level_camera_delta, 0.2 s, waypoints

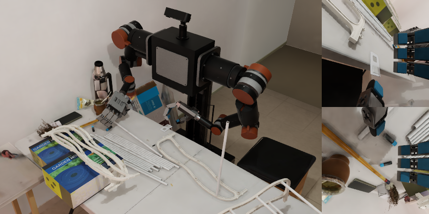R -318 1319 1789, -55 79 27, 65 20 74, 54, tips -99 -58 140, -110 -127 142, -83 -143 139, -56 -158 135. L 80 1328 1795, -60 77 -21, -79 -62 -4, 41, tips -102 64 137, -100 117 136, -74 133 134, -45 144 128. Camera 1380, 0 56 83, 100 0 0

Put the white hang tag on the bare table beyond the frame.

R483520482500500499501t500499500i500500500m499499500 L501500500500500500502t500500500i500500500m501499499r500500500
